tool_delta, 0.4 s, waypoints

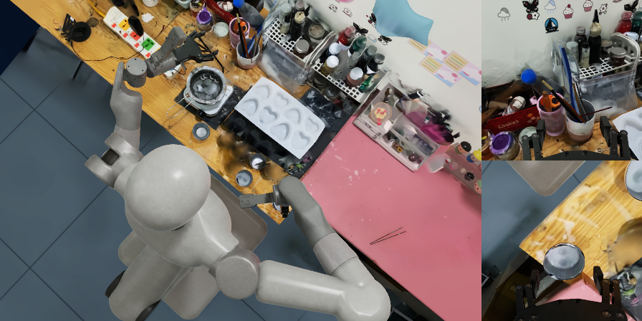R 135 1415 131, 0 100 0, -15 0 99, 70. L -109 1251 622, 80 29 52, 54 2 -84, 70. Camera 1487, 0 98 19, 100 0 0

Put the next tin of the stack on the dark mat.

R498498528500500500501
